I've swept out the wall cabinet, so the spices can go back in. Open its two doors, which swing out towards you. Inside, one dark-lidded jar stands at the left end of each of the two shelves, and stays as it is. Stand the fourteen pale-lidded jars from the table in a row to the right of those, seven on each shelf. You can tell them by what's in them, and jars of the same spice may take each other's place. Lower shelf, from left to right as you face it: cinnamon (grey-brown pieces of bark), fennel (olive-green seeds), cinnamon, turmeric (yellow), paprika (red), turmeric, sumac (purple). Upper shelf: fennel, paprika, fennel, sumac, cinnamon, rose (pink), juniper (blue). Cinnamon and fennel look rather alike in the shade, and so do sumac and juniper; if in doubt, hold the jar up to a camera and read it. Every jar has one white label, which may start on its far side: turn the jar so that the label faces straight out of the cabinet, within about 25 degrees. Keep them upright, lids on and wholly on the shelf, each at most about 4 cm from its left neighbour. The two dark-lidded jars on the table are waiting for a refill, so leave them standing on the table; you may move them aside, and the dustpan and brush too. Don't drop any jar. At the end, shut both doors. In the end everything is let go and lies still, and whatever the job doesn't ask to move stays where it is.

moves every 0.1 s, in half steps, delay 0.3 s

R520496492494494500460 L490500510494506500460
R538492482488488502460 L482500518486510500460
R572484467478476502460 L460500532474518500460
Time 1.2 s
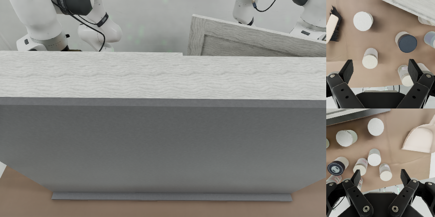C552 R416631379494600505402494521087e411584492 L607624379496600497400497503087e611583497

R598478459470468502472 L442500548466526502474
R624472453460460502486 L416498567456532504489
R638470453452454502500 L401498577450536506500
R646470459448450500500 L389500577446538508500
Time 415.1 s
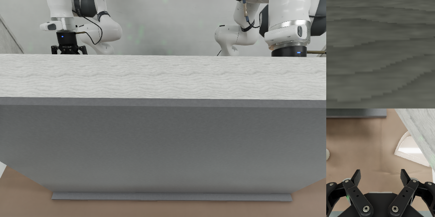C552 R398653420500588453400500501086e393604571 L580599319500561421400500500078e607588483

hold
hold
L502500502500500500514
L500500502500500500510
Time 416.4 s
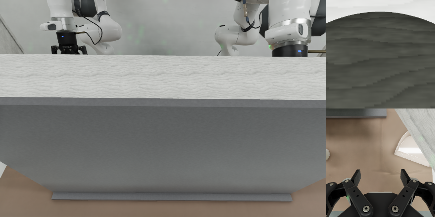C552 R398653420500588453400500501086e393604571 L580597318499559419400499500088e607588482

hold
hold
hold
hold
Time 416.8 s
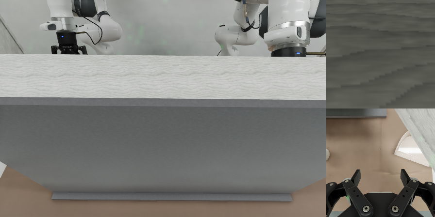C552 R398653420500588453400500501086e393604571 L580598318499560420400500501088e607588482

L502492512
L504486520
L504478530
L504474540
L502474546
L502474552
L502464568
L505456582
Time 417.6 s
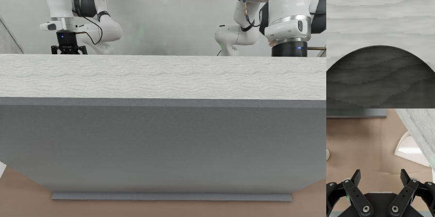C552 R398653420500588453400500501086e393604571 L580595320499559419400500501088e607587484

L507456594508500500500
L509462604512502500500
L517490598520504500500
L521516586526506500500
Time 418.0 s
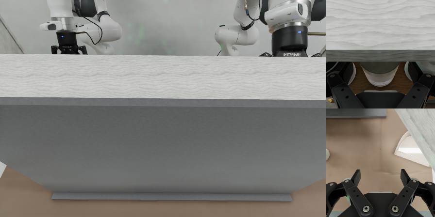C552 R398653420500588453400500501086e393604571 L580588330500559419400500500088e608584492

L529550582536510500500
L539574580544514498500
L545590582548520496500
L547596584550526496500
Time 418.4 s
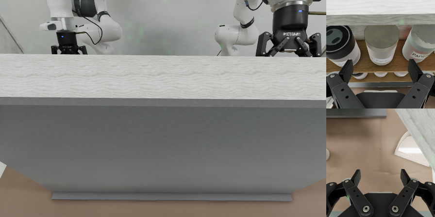C552 R398653420500588453400500501086e393604571 L581586342498567426400500503088e609582500

L543602584550534494500
L541606582548540492500
L535612574544550490500
L530616566542556488500
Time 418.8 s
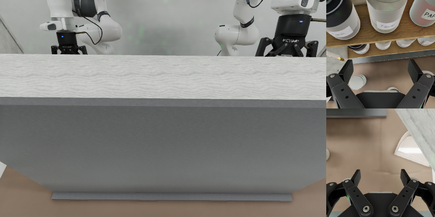C552 R398653420500588453400500501086e393604571 L587600354493584446401501514088e610582502

L524622552536566486500
L520628540532574486500
L516634524526584486500
L512638514522590486500
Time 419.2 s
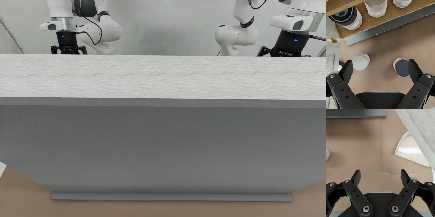C552 R398653420500588453400500501086e393604571 L593618365488595470408501540088e611582502

L514640506518594484500
L514640502516596482500
L524642500512596478500
L536644494508594472500
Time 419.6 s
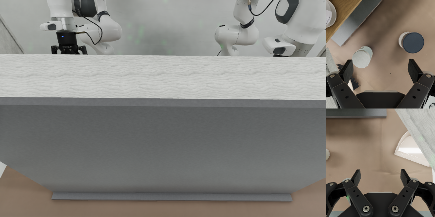C552 R398653420500588453400500501086e393604571 L595638371488599488435501576088e611583498

L548640490504586466500
L550636490500580462500
L552618490496568462500
L550602490494558464500
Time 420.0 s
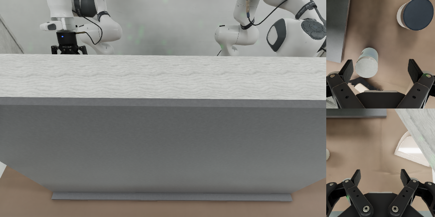C552 R398653420500588453400500501086e393604571 L599660373495600501480499598088e611584492

L546578490494544470500
L540560490492534474500
L528534488494522482500
L516514486494512490500
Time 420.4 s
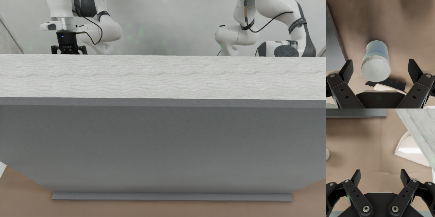C552 R398653420500588453400500501086e393604571 L607680373515599499517499598088e610585490

L508500486496506494500
L506496484496504494500
L508494484496504494500
L506494484496504494500
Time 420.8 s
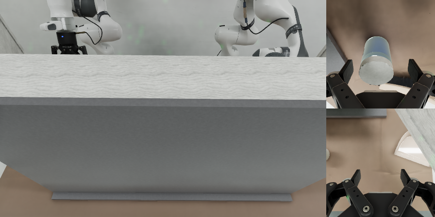C552 R398653420500588453400500501086e393604571 L610685373519598497525499597088e610585490

L504496486
L502498490
L502498494
L502500494
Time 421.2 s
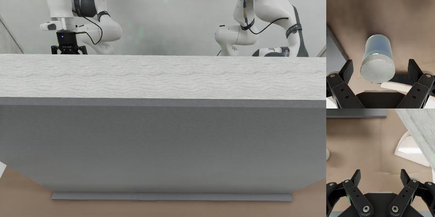C552 R398653420500588453400500501086e393604571 L610685372521598495526499596088e610585490

L502500496
L502500496
hold
hold
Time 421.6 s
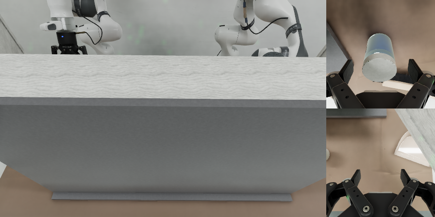C552 R398653420500588453400500501086e393604571 L610684371522597494527500596088e610585490

hold
hold
hold
hold
hold
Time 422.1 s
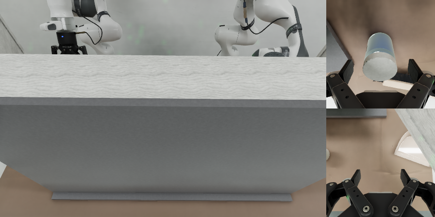C552 R398653420500588453400500501086e393604571 L611684371522597494527500596088e610585489

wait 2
L504522500
L510544500
L518564496
L522578496
L534568492
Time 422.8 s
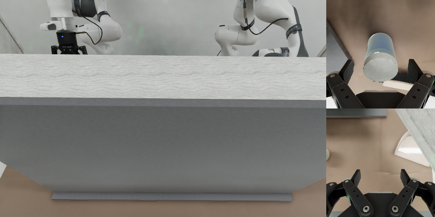C552 R398653420500588453400500501086e393604571 L611685371522597494527499596088e609585488

L544554490
L548536490
L550524492
L546516494
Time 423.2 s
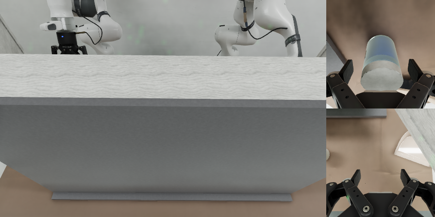C552 R398653420500588453400500501086e393604571 L614695369522597495527499596088e609587484

L542514496
L530510498
L518508500
L508504502
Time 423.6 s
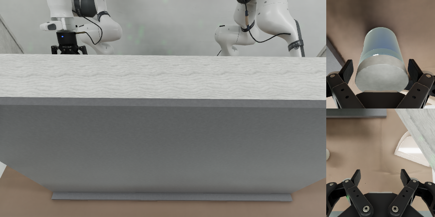C552 R398653420500588453400500501086e393604571 L621699367522597495525499597088e610588481

L504504502
L504502502
L502502504
L500502504
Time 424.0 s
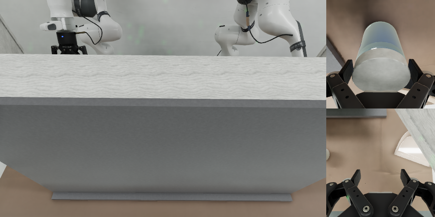C552 R398653420500588453400500501086e393604571 L623700367522597495525499597088e611588480

L498500504
L496498504
L496498504
L498496502
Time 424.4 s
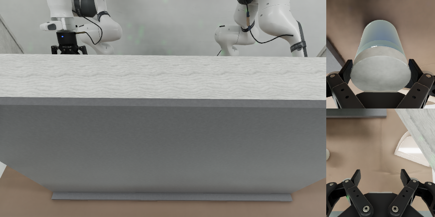C552 R398653420500588453400500501086e393604571 L624700367522597494527499596088e611588480

L498496502
L500496502
L500496502
L500496502
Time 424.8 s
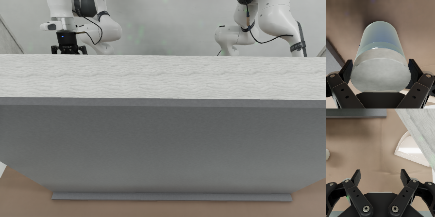C552 R398653420500588453400500501086e393604571 L624700367522597494527499596088e611588480

L498496502
L498496502
L498496502
hold
hold
L498502504
L498502504
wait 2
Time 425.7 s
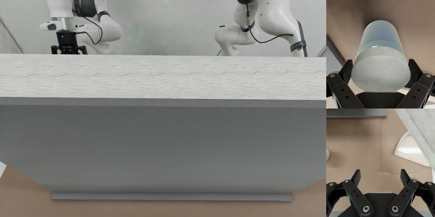C552 R398653420500588453400500501086e393604571 L624700367522597494527500596088e611588481

hold
hold
L500500500500498502460
L500500500500498502460
L500500500500498500460
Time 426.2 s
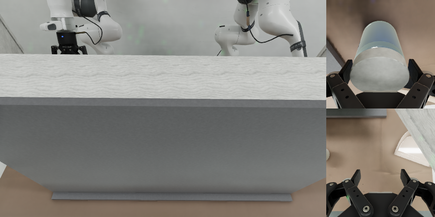C552 R398653420500588453400500501086e393604571 L624700367522597494527500596088e611588481

L500500500500498500460
L500500500500498500460
L500500500500498500460
hold
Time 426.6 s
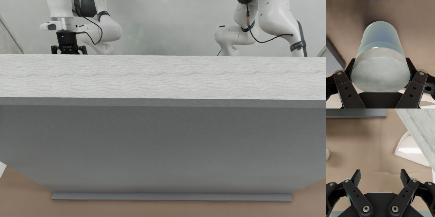C552 R398653420500588453400500501086e393604571 L623700367522597494527500596077e611588481

hold
hold
hold
hold
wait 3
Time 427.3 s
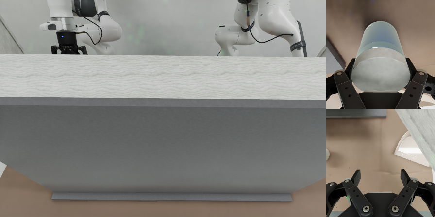C552 R398653420500588453400500501086e393604571 L623700367522597494526500597077e611588481

L500474500
L498448500
L486432500500492500490
L476420496500486500490
L450430494498472500490
L430444492498462498490
L402456491500446498490
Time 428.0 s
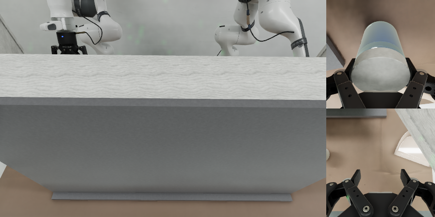C552 R398653420500588453400500501086e393604571 L623696368521598495523499597077e611587482

L384460489500436498490
L364458483500422498490
L350460475500412498490
L340460469502404498490
